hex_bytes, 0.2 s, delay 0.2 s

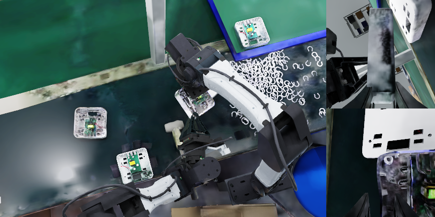R 74 940 316, -7 99 13, 54 15 -83, 26. L 91 947 213, -1 13 99, -43 89 -13, 22. Camera 1047, 0 97 25, 100 0 0

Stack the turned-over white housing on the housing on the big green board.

800800800800800800FFF800800800800800800FFF
